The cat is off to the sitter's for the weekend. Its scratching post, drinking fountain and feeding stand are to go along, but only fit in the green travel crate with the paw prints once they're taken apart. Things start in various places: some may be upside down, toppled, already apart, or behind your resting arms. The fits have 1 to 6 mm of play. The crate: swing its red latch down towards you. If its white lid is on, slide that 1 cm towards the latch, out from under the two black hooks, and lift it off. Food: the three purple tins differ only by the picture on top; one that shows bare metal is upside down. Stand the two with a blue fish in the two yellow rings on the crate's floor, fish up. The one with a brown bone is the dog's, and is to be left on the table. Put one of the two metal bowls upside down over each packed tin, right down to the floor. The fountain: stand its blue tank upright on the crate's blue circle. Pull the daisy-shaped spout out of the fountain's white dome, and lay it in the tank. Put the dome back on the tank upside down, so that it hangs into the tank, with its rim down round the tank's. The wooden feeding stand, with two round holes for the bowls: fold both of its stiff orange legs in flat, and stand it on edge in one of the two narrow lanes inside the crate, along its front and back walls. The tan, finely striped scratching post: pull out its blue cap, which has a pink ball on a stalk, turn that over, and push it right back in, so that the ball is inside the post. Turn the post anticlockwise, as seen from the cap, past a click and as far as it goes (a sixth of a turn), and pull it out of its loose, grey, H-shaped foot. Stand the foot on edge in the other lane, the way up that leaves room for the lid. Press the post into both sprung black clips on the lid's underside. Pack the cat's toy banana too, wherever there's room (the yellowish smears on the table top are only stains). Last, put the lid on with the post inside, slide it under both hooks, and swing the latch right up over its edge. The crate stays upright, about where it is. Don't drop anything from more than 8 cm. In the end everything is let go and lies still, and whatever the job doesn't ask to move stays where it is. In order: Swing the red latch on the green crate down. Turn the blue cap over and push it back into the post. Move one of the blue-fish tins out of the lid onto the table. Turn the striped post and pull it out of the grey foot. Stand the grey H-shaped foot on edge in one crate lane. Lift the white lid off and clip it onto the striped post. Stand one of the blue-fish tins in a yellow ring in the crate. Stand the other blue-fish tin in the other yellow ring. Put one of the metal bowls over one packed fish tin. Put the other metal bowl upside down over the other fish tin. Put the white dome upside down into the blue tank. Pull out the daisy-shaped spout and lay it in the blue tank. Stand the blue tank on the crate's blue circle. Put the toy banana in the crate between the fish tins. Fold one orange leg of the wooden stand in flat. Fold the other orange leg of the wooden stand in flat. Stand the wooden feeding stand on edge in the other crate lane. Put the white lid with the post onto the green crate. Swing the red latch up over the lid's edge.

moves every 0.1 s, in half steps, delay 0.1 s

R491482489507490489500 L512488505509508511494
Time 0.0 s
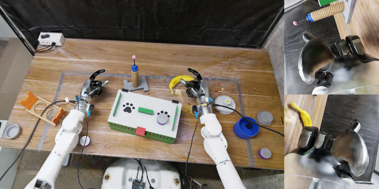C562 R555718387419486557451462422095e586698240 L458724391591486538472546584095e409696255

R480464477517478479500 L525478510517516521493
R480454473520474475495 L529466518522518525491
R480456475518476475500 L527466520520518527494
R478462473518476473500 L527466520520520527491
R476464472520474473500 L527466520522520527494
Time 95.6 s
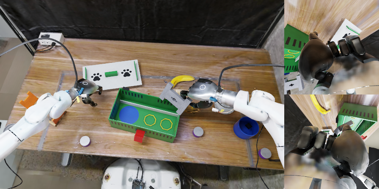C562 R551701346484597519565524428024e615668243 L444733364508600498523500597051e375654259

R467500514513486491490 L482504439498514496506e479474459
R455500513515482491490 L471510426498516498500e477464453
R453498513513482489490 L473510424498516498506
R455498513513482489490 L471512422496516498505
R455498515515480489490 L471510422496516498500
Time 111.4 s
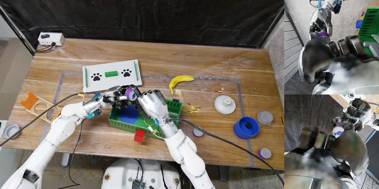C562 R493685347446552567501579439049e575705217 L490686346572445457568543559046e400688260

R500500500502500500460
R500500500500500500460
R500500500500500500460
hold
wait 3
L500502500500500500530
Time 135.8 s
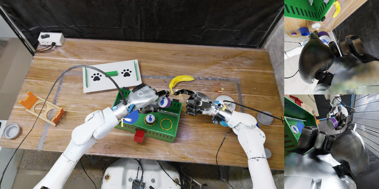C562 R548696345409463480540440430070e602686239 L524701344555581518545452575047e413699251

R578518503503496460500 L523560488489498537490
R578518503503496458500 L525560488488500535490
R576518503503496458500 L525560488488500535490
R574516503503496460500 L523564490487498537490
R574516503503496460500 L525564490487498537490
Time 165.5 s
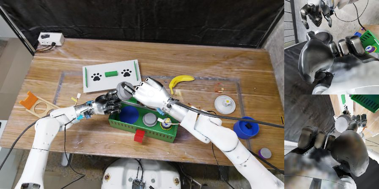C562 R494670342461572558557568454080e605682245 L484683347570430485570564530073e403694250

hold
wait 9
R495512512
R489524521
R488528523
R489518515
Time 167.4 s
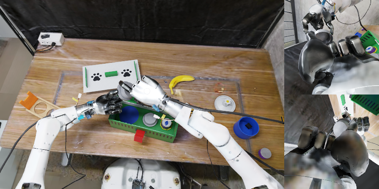C562 R491677348461572558557568454080e601684248 L484683347570430485571564530073e403694250

R495510508
R495508508
R496504504500498500460
R498500500500498500460
R500500500500500500460
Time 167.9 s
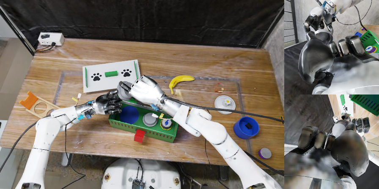C562 R490679349460572557557568454061e600685249 L484683347570430485570564530073e403694250

R500500500500500500460
R500500500500500500460
hold
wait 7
L502500498500500498526
L502498498500500498526
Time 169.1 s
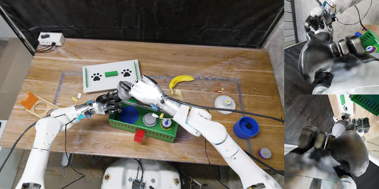C562 R490679349460572557557568454061e600685249 L484683347570430485570564530073e403694250

L502498498500500500522
hold
L498504502
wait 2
L478522506
L457544509
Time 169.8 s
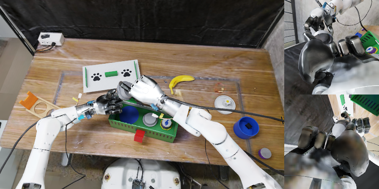C562 R490679349460572557557568454061e600684248 L483683347569429484571563530092e403694251

L457548511
R522522494495508490490 L463534511506500506500
R541544491489514481490 L463524509513502509500
R537542487491512483490 L466518508511502509500
R537540487491512485490 L472510506515502513500
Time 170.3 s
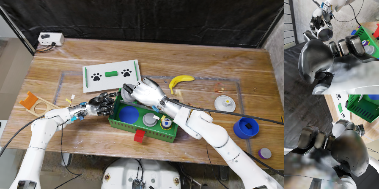C562 R495685348471578556559560447061e602684246 L473692349572434481568565533092e400691253

R543548487489516481490 L474502502523502518500
R537540489491514483490 L476498502521502515500
R535540488491512483490 L476498502521502515500
R543548487489514481490 L474502502523504518500
R535542488489512483490 L476498502519502517500
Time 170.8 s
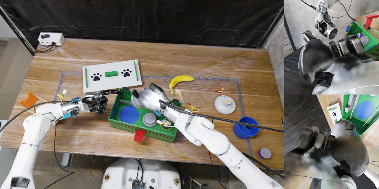C562 R506696346491586551560545434061e604683243 L467694348580450468560567544092e396687255

R533542486489512483490 L476496504519502517500
R539548485489514481490 L474498500523504518500
R533540488491512485490 L476496502521502515500e474472508
R533544486491512485490 L476498502521502517500e472470506
R541550485489514481490 L472506498521504521500
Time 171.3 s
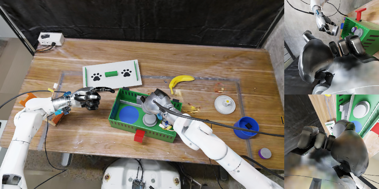C562 R516706344510590543557530424061e604683243 L461694348585468459551566555092e391682256

R533544486489512483490 L476500500519504517500
R531542488489512483490 L476498502521502517500
R539546489489514481490 L474500502523502518500
R532540492491512485490 L476498502519502515500
R531542490491512485490 L474496500521502517500e478472500
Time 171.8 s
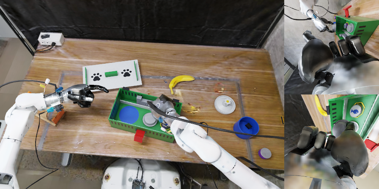C562 R526718341530590532551513415061e602684243 L455695348588488453543563565092e387677257

R537548489489514483490 L472498500525504518500e474466500
R531542490489512485490 L476500500519504517500
R522548492491508489490 L476502500519502517500
R520558495493508490490 L472502500523502520500
R516552493493506492490 L476498500519502517500
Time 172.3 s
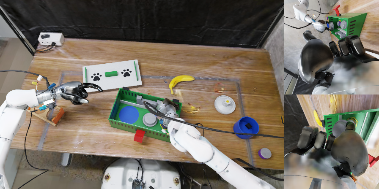C562 R534729340544587522543501410061e600687243 L449695348586511451536555576092e382671256

R503558492 L476498500519502515500
R498566498 L474502498523504518500
R500564494 L476500500519502517500e481472493
R499536492 L474498500523502516500e479466491
R498512496 L468504496528504522500
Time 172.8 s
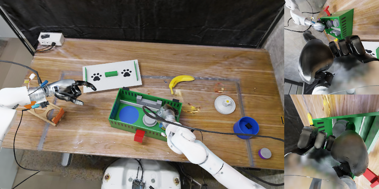C562 R535742339546587519542498409061e598689241 L443694349583532454530544584092e378666254

L464508495528504526500
L464502496530504526500
L464500498532504526500
L464500496532504524500
L462500497530504524500e492492474
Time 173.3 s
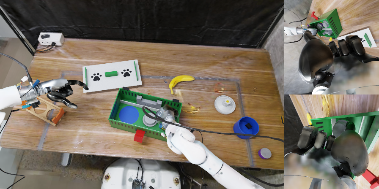C562 R535742339545587520542499409061e598689241 L434696348571561464525526593092e374660249

L462502497530504526500e494500474
L468496498527504520500
L476496496523504516500
L478500498519502515500
L488498497511502509500e503516488
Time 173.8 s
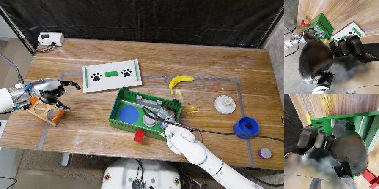C562 R535742339545587519542498409061e598689241 L426696348557579478524510597092e373659244

L490500497509502507500e505522492
L490496501513502507500
L486492503515502509500
L486496499513502509500
L488498499513502509500
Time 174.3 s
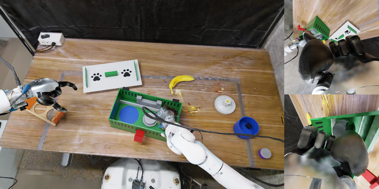C562 R535742339545587519542498409061e598689241 L423697348550585484525503597092e373661241

L494500498508500503500e503512492
Le504512496
hold
hold
hold
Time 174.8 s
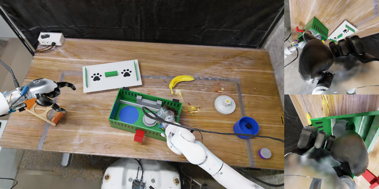C562 R535742339545587519542498409061e598689241 L422697348549586488525500597092e373662240

hold
R500506498
R500512498
R500512498
R500512498
R498512500
R500512498500498500490
